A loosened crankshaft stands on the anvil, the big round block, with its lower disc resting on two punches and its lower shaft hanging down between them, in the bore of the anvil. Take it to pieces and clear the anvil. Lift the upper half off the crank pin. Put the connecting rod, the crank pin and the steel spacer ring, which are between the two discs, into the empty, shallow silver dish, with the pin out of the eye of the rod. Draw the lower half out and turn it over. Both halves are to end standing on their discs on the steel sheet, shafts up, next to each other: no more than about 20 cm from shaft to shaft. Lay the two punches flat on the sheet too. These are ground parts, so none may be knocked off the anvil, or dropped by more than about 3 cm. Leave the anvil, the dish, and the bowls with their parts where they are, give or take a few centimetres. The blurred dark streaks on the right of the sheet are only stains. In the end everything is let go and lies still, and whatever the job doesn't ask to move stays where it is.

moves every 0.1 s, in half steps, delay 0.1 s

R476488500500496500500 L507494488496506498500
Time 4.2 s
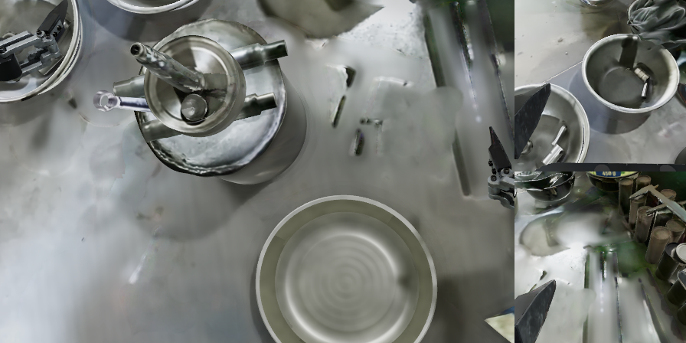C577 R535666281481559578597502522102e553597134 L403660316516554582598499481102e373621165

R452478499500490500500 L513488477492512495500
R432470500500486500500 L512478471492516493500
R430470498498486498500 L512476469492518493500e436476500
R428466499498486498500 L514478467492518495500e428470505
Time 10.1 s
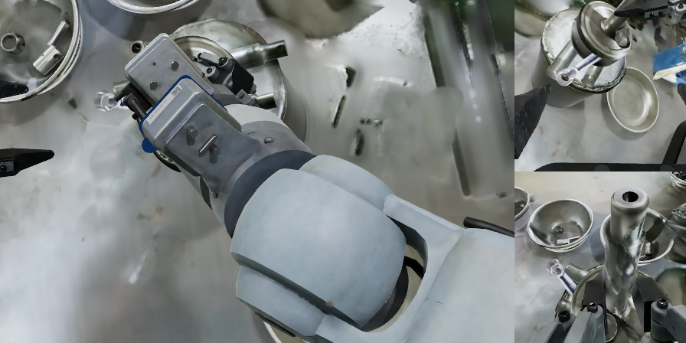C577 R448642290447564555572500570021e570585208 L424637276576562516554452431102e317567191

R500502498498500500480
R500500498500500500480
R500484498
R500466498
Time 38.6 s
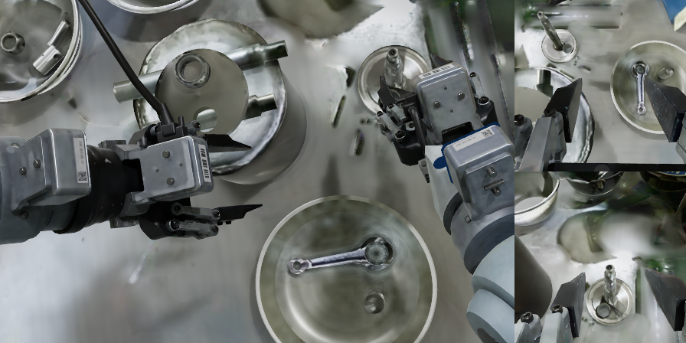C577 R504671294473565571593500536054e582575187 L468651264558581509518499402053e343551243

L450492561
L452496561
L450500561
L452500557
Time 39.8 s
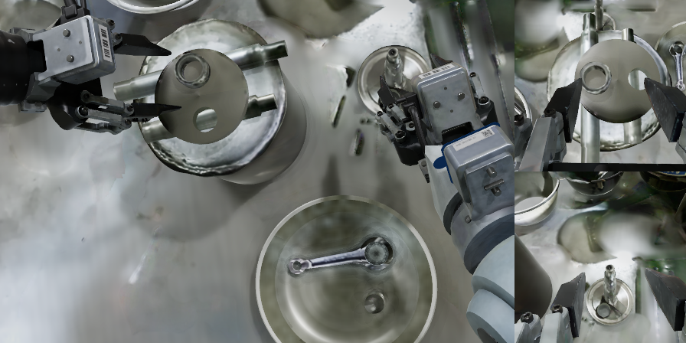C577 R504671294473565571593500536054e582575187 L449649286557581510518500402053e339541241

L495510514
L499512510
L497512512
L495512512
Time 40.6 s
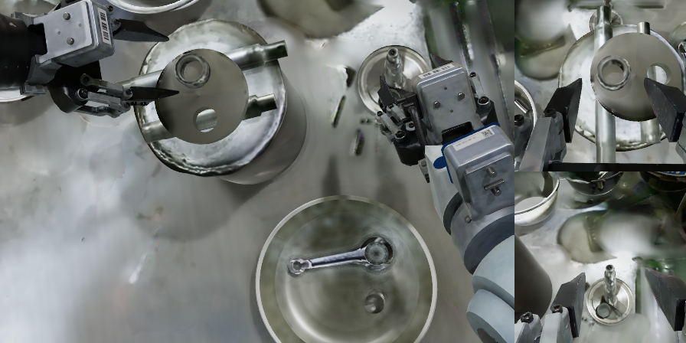C577 R504671294473565571593500536054e582575187 L448652290557581511519500402053e340542242

hold
L510516501
L518530503
L514524501
L510518503
L512520507
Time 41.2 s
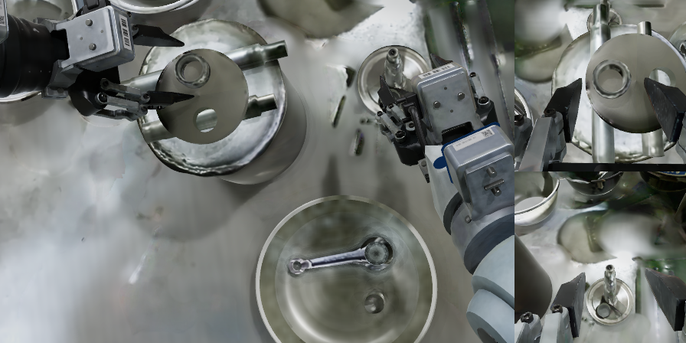C577 R504671294473565571593500536054e582575187 L451657290557581510518500402053e343544244

L510514503
L504506504
L502502504
L504502504
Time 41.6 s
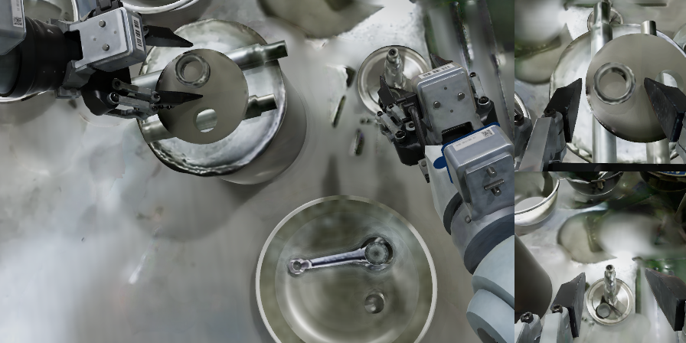C577 R504671294473565571593500536054e582575187 L452659291557582510518500402053e344546245

L502500502
L502498502500500500460
L502498502500500500460
L500498504500500500460
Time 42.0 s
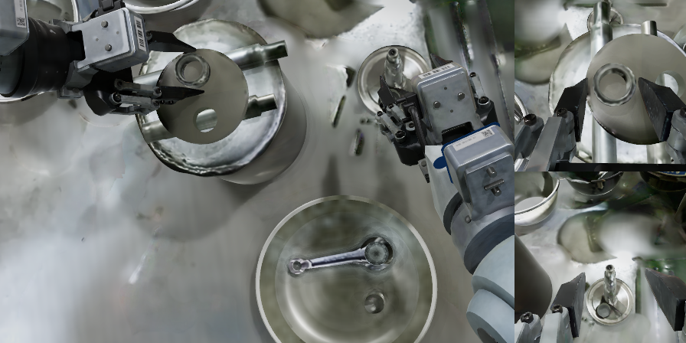C577 R504671294473565571593500536054e582575187 L452659291557582510518500402039e345546245

L500498502500500500467
L500498502500500500467
L502498500500500500467
L500490500
L500482500
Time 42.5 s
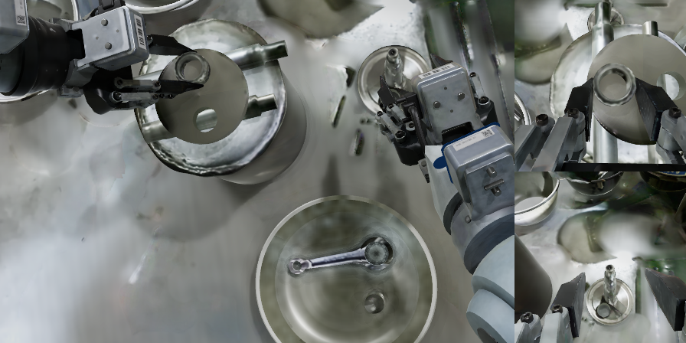C577 R504671294473565571593500536054e582575187 L452659291557582510518499402033e345546245

L500474500
L500472500
L500482500
L500492500
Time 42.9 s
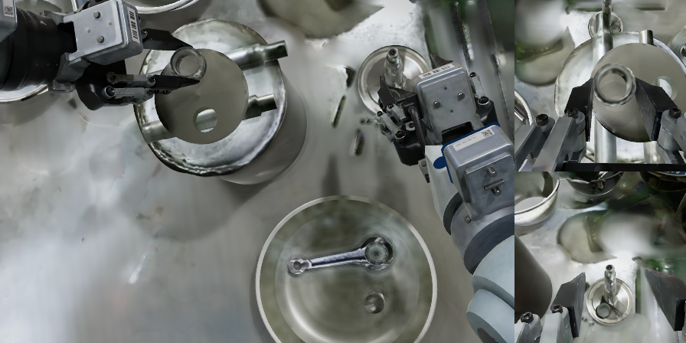C577 R504671294473565571593500536054e582575187 L453655291557582510518500402033e344544245

hold
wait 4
L510500473
L521500449
L532500430
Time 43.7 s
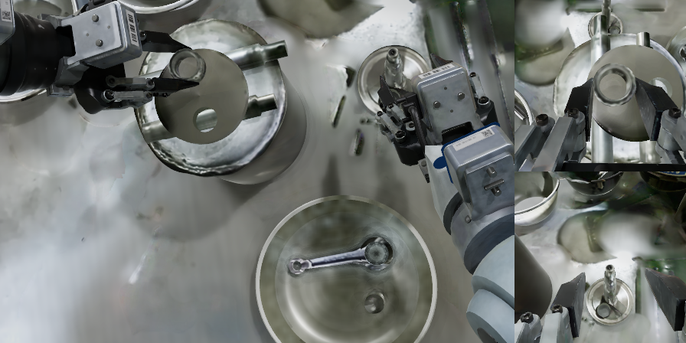C577 R504671294473565571593500536054e582575187 L453654289557582511519500402033e343544244

L531502426
L531500426
L531500426
L533502426
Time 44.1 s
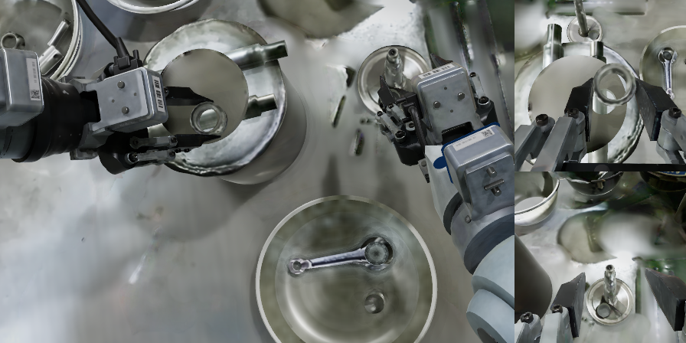C577 R504671294473565571593500536054e582575187 L459654276557582511519500402033e342546243

L531504426
L531514426
L533522428
L530534432
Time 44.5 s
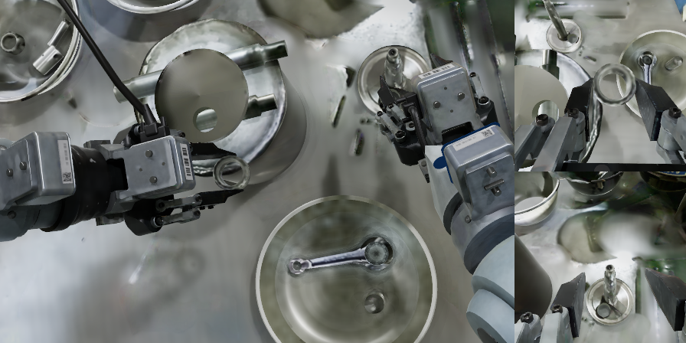C577 R504671294473565571593500536054e582575187 L465656263557582511519500402033e343550244

L528544434
L522554442
L521560449e533540514
L517564459e535540512
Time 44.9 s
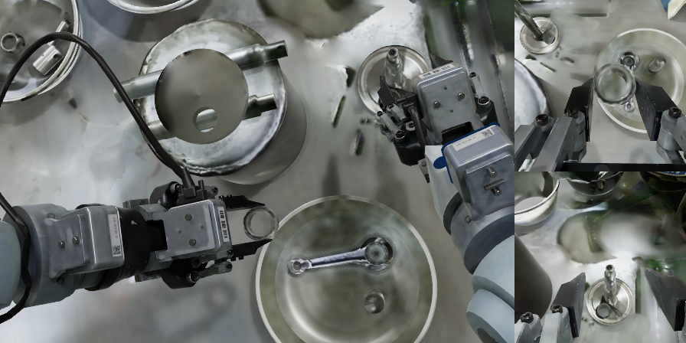C577 R504671294473565571593500536054e582575187 L470664251557581511518500402033e348558245

L514568463
L514568463
L514568463
L516568463
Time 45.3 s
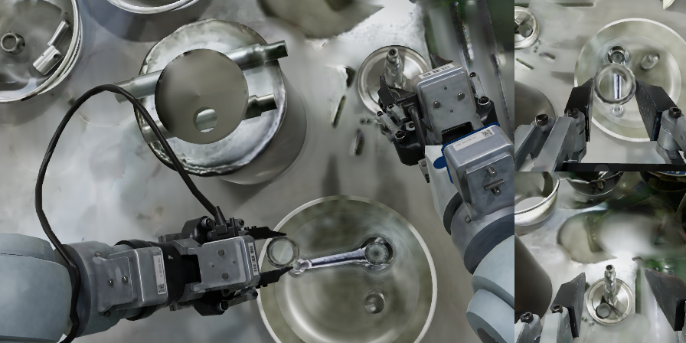C577 R504671294473565571593500536054e582575187 L473677244557581510518500402033e354567246

L514568465
L514568463
L514568465e525560478
L516568463e524562474
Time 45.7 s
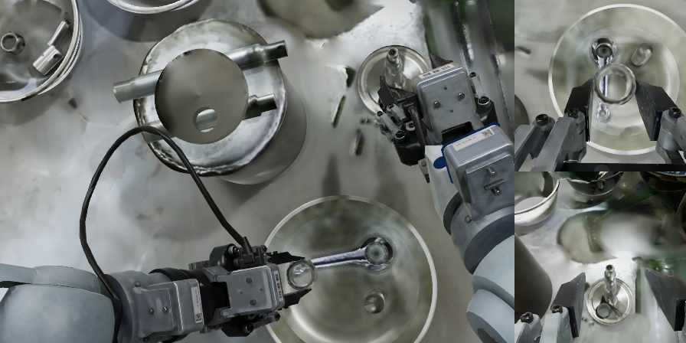C577 R504671294473565571593500536054e582575187 L477689237557581510518500402033e360576245

L516568465
L518566467
L514568469
L507544478
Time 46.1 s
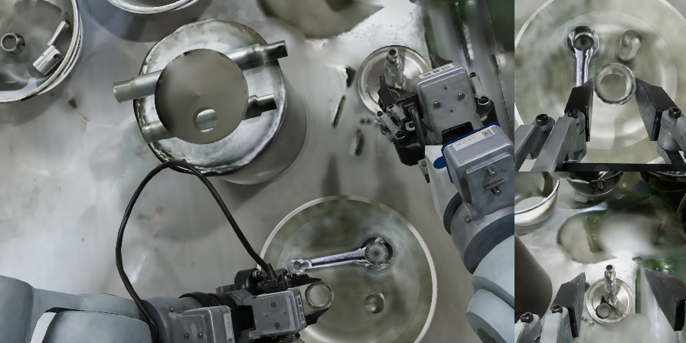C577 R504671294473565571593500536054e582575187 L480702231557581510518499402033e365587241

L503538486
L505540492
L503544488
L501532490e507524482
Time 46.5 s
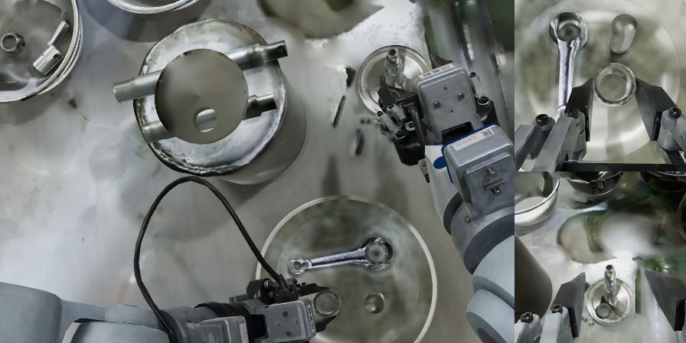C577 R504671294473565571593500536054e582575187 L481710228557581510518499402033e369592239

L502526494e505522482
L504522498
L500522500
L504516500
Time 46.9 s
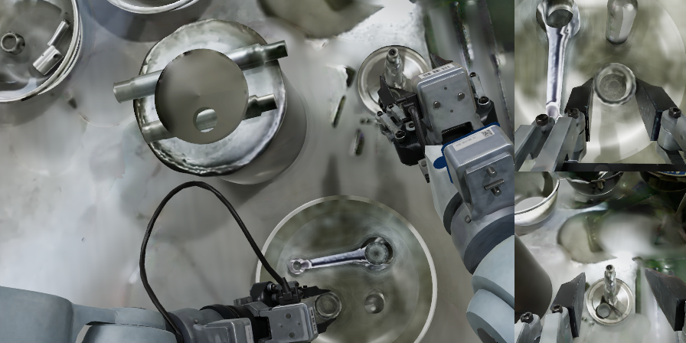C577 R504671294473565571593500536054e582575187 L481715227557582510518499402033e370595236

L502516498
L504516498
L504516496
L502512496500500500517
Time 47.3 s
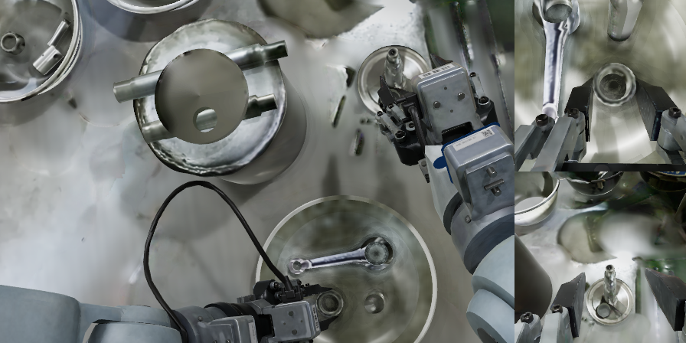C577 R504671294473565571593500536054e582575187 L481718227557582510519499402033e372597235

L500508496500500500517
L502504496500500500515
L502502496500500500506e497508492
L504502496e497506492
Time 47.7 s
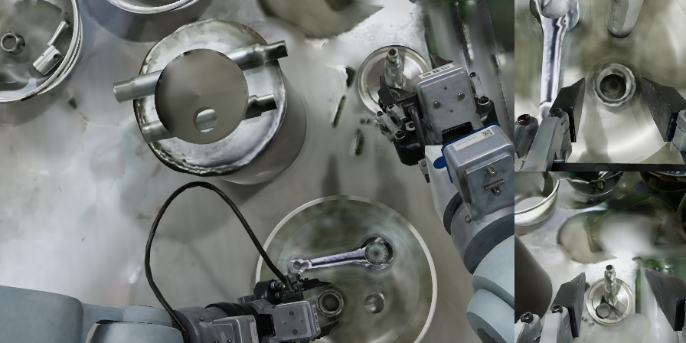C577 R504671294473565571593500536054e582575187 L481719227557582510519500402049e372597235

hold
hold
hold
L500470500
L500440502
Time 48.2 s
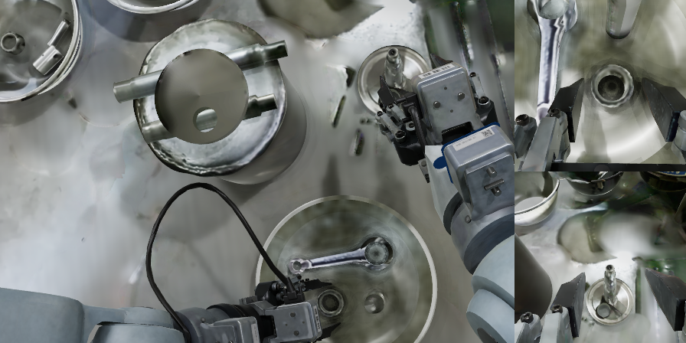C577 R504671294473565571593500536054e582575187 L481719227556582510519499402050e371597234

L497408520502496496500
L490394537504492494500
L485388547504488494500
L485384549502486494500e429460488
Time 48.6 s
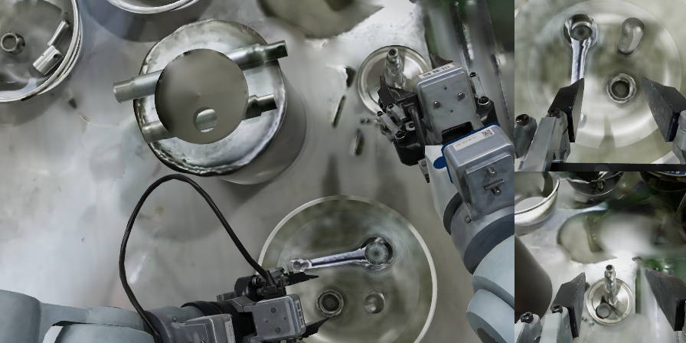C577 R504671294473565571593500536054e582575187 L478702231557581514523500403050e362590237

L485384549501486492540e429462480
L485384551503486490540
L483384551503486492540
L483384553504486494522
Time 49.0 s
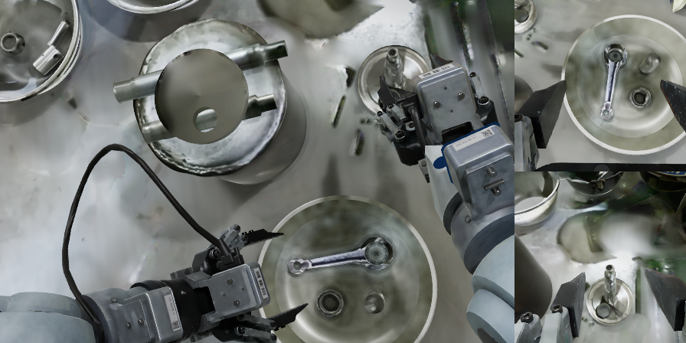C577 R504671294473565571593500536054e582575187 L474681241558579521533500406085e349581234

L481388555505486492511
L478392560505486492500
L470420560504488494500
L472442560504490494500
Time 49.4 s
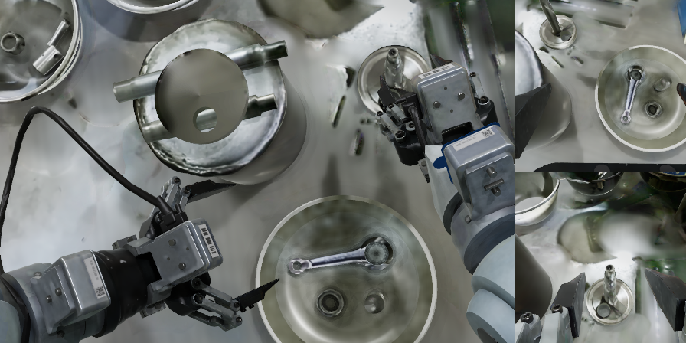C577 R504671294473565571593500536054e582575187 L468661253559576528543500410101e339572232

L476470540502492498500
L475482544504492498500
L467488552502492496500
L456500565504490498500
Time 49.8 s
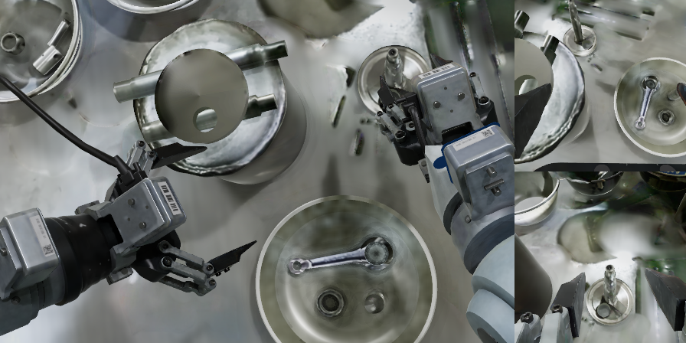C577 R504671294473565571593500536054e582575187 L463655261560574532548500412101e334566229

L454508567504490498500
L470508538
L472508538502494500500
L478506535502494498500
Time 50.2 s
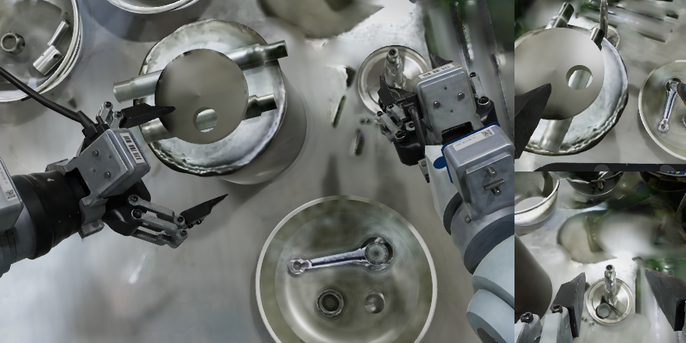C577 R504671294473565571593500536054e582575187 L456656271559572536552500415101e331564226

L472510540502494500500
L480506527
L483504523502496500500
L485502523
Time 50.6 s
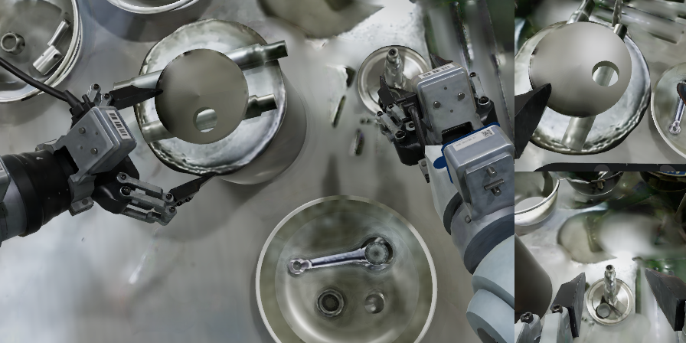C577 R504671294473565571593500536054e582575187 L452658276558572538555500416101e330563225

L487504519
L487504517502498498500e495506488
L489500517e495506488
L487504513500496500500
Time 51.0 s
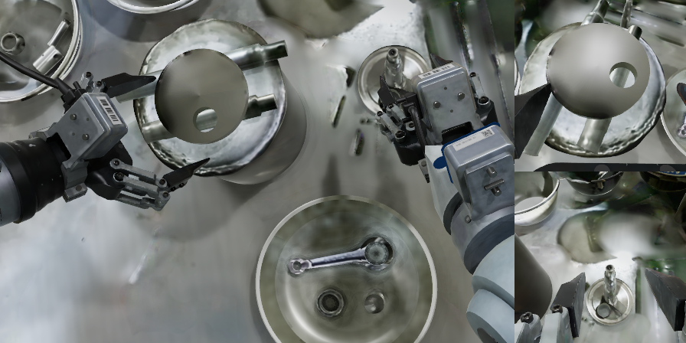C577 R504671294473565571593500536054e582575187 L450658280559571540556500417101e329563224

L489502515
L491502511
L494502506
L498500504
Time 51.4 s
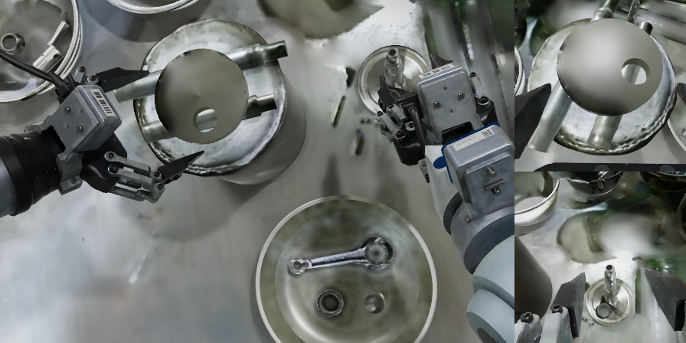C577 R504671294473565571593500536054e582575187 L449659281558571540557500418101e329564223

hold
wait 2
L506506506
L513514511
L517518513
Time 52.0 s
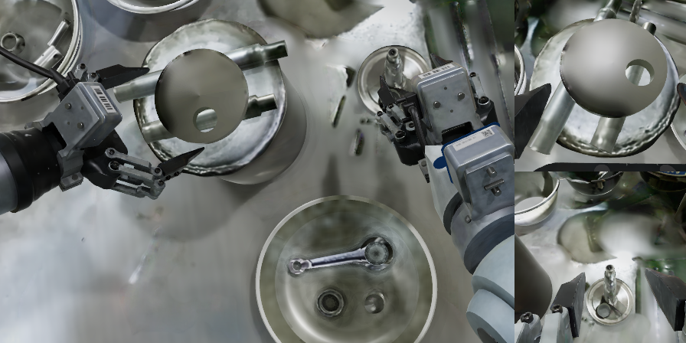C577 R504671294473565571593500536054e582575187 L449660282558571541557500418101e330564224

L517518513
L517518513
L519516515
L517514515
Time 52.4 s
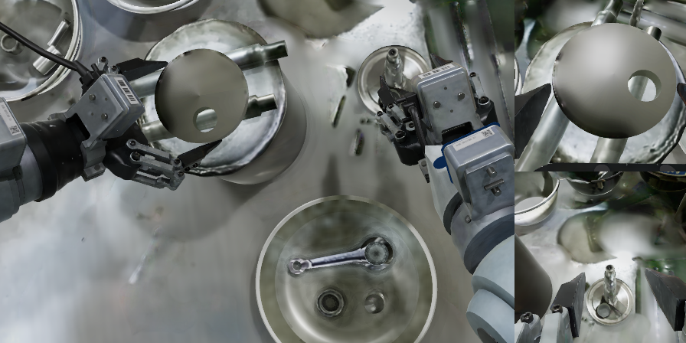C577 R504671294473565571593500536054e582575187 L453663285558571540557500418101e333567227

L517512513
L511508509
L506504506
hold
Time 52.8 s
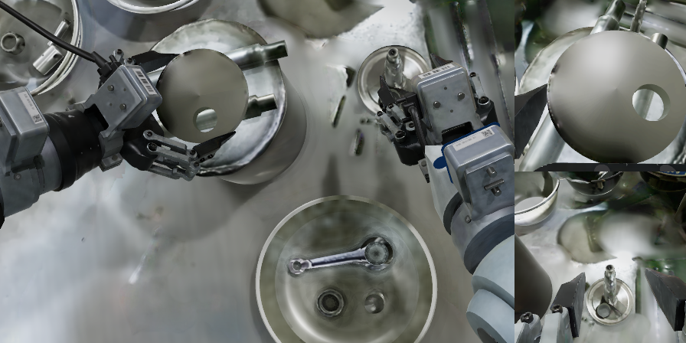C577 R504671294473565571593500536054e582575187 L455665287558571540557500418101e336569229

hold
L502500500500500500460
L502500500500498500460
L500500500500498500460
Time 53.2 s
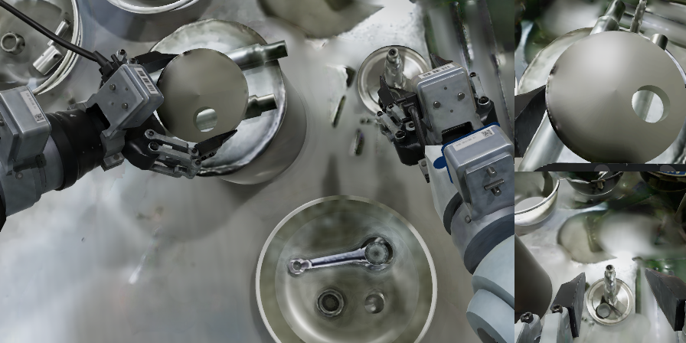C577 R504671294473565571593500536054e582575187 L456665287558571540557500418098e336569230

L500500500500500500460
L500500500500500500460
L500484504
L498468506
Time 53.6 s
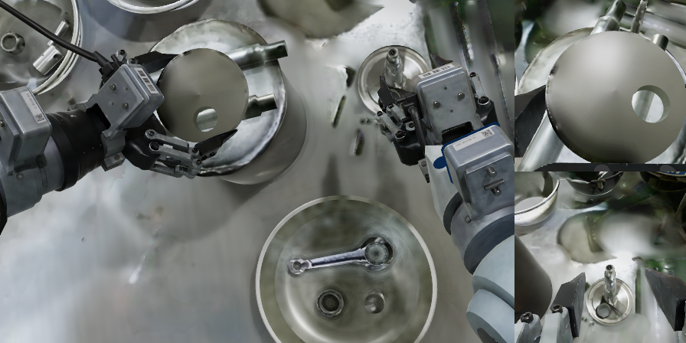C577 R504671294473565571593500536054e582575187 L455665287558571541558500418098e336569230

L501442508
L509418511
L515404513506502494490e481478487
L513404511506502496490e481478487
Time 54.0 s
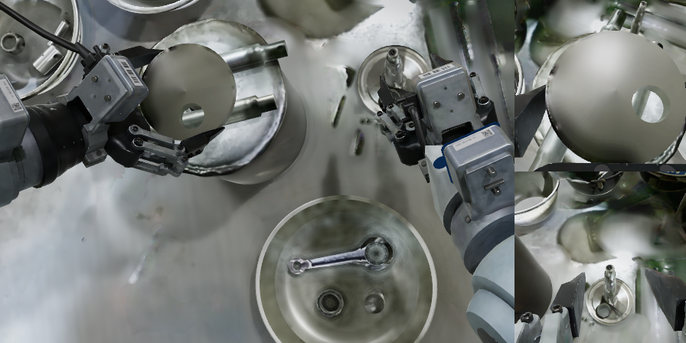C577 R504671294473565571593500536054e582575187 L454658287556573539558499418098e334565229

L510412507
L514414505504500496490
L512440507504500496490
L510466507504502496490
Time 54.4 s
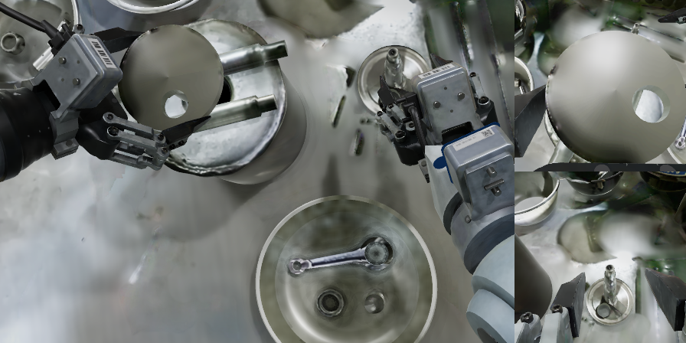C577 R504671294473565571593500536054e582575187 L454645287557572540558499418098e331562227

L506484506
L504486508
L503484508
L504484506
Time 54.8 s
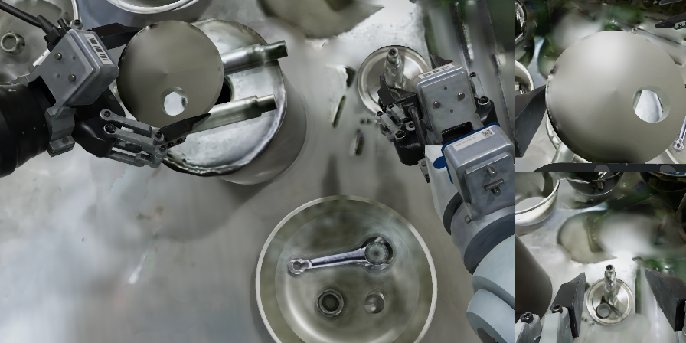C577 R504671294473565571593500536054e582575187 L455643287557572539557499418098e331561227

L506486504
L506490504
L502494502
hold
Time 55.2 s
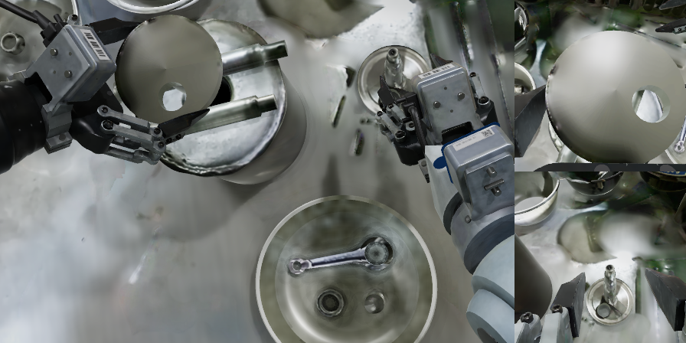C577 R504671294473565571593500536054e582575187 L455642288558571540557500418098e330561227

hold
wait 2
R491490491497502514505 L500500498489490491490
R481480483494502528505 L498500496479482483490
R483474483492504531500 L494502496477480481490
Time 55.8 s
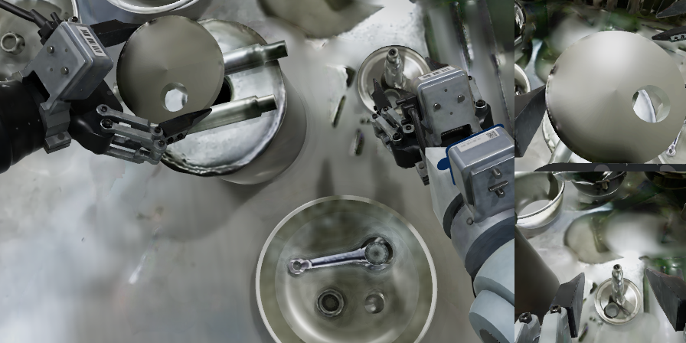C577 R501670292468564570593508535056e582574186 L456641287560570539560492421098e330561226

R483472485492504531500 L492504499477480479490
R479470483492504531500 L494504496477480477490
R483472483492504531500 L494504496477480477490
R481472483492504531500 L494504496477482477490
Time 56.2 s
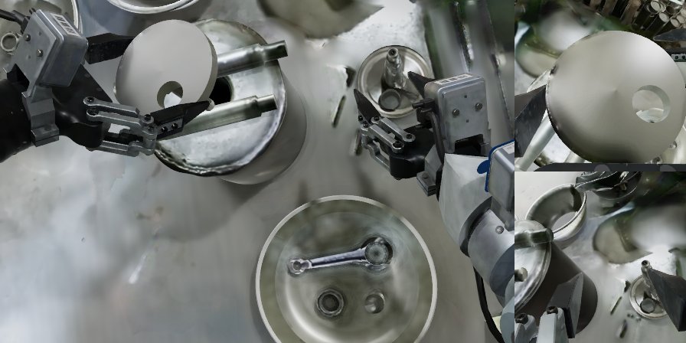C577 R497665288455560567590532531058e584571183 L455640287565566536568470433098e328563222

R483474483492504531500 L494502494478482475490
R481472483494504530500 L494504494478480475490
R483474483492504531500 L494506492478480475490
R483474483492504531500 L496502492480482473490
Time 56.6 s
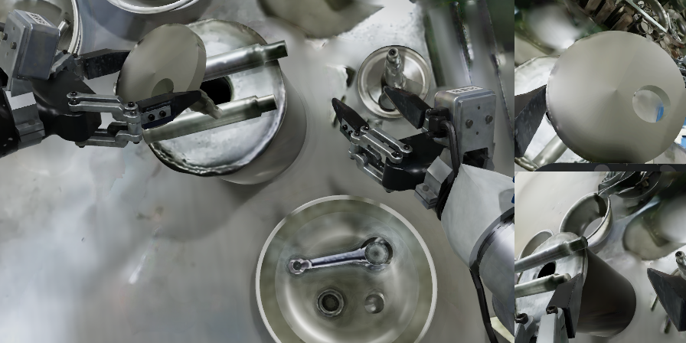C577 R491659284444552564580554527058e585569181 L454640286572560536569448449098e325564217

R485474485492504531500 L496502494482482471490
R487478483492504531500 L496504494482480471490
R487478485492504531500e499506482 L495504490482480471490
R487478483492504529500e497510482 L495504490484482471490
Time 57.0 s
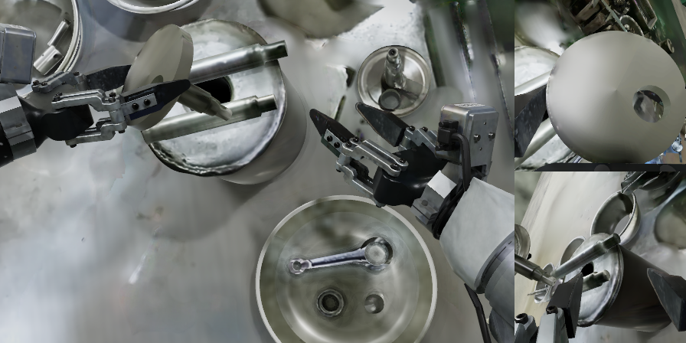C577 R486653280434541563565573521058e586568179 L453639286577548541562429467098e324566212

R483478483492506531500 L497502490484482471490
R481478483492504531500 L496502492486482469490
R481478483492504531500 L497502490488482469490
R483476485490504531500 L495504490488482469490
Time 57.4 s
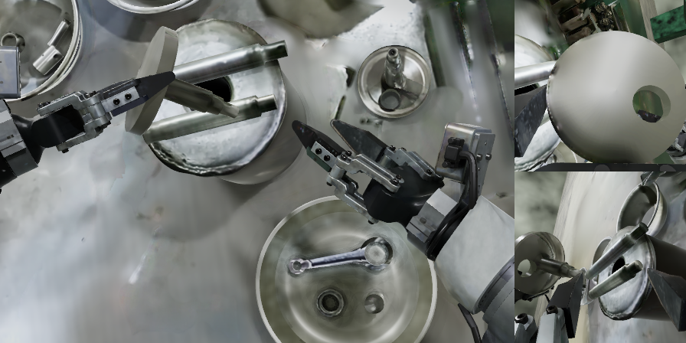C577 R482647276428529563547587514058e585570177 L453638286580535548548414482098e323569208

R481478481490504531500 L497502490488482469490
R481478483492504531500 L499500490490482467490e508538473
R479480483492504533500 L501500488492484466490e512544471
R477480487492504533500 L501502488494482466490
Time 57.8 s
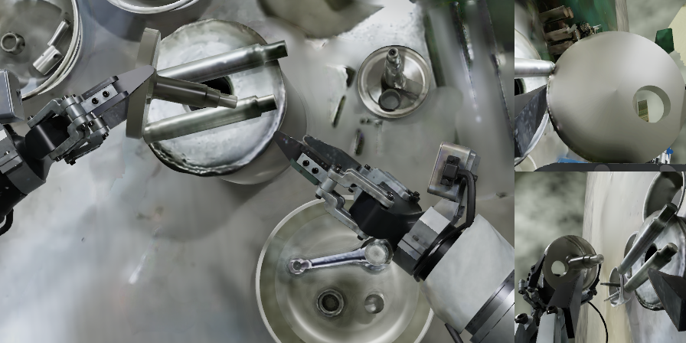C577 R478642272424515563525596507058e584573175 L451637286579520558529405493098e324575203

R475480490490504531500 L499500490494482466490
R470482496492504527500 L501500488496484466490
R466482502494504524500 L499500490498482466490
R465486510495502514500 L501502492497490478490
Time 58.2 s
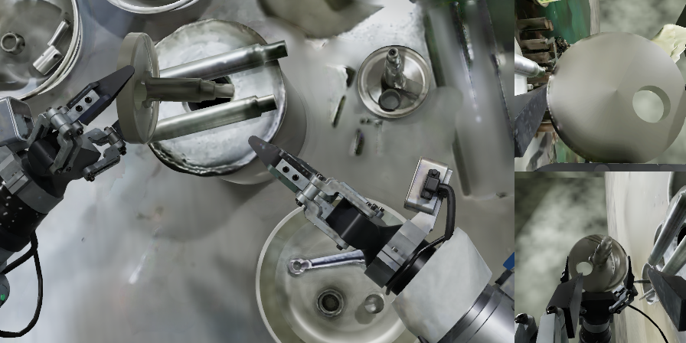C577 R471637271424502565504600501058e581579174 L450636285573503568506400498098e327583199

R469494514 L505504490497500492490
R471490518e486524499 L506496494
R479490513e488520497 L506494494
R487492513 L506496494
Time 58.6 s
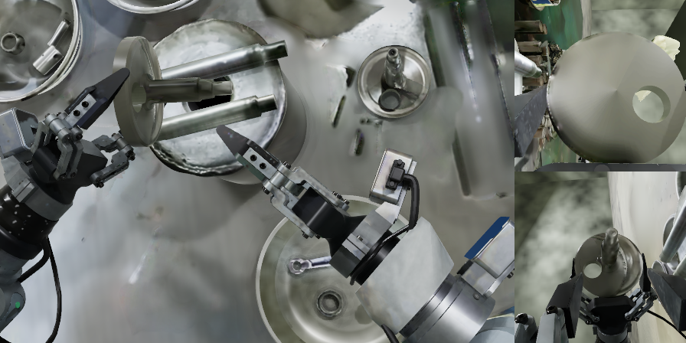C577 R465636273424501565500600499058e578584174 L449637285571500571501400499098e328586198

R489498513 L508496494
R489496513 L506498496
R491496515 L504498496
R491498515 L502500496
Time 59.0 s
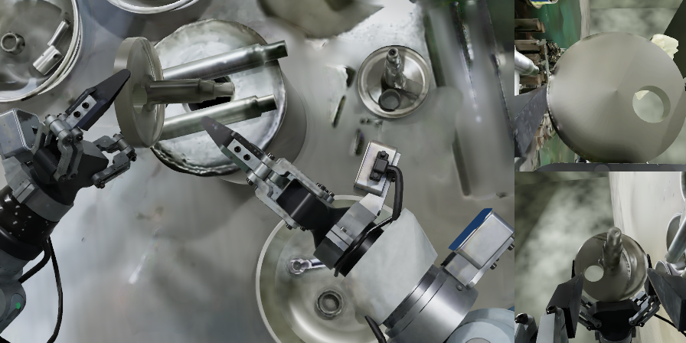C577 R462635275424501565500600499058e576587175 L450636285571500570500400499098e329586198

R491500515
R495500510
R498500506
R502500504
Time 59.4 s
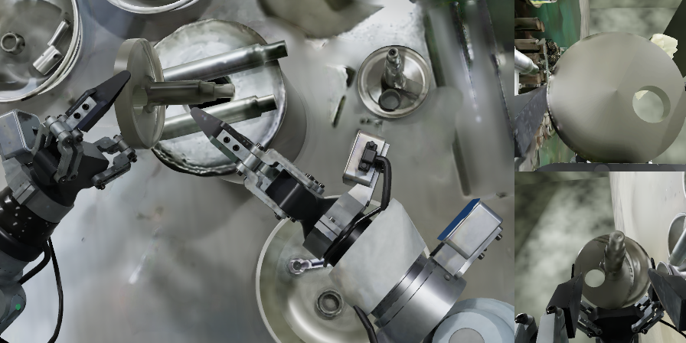C577 R460635277424500565500600499058e575588175 L450636284571499570500400499098e329586198

R502500504
R502500504
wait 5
R489502513500498500477
R479502523500498500477
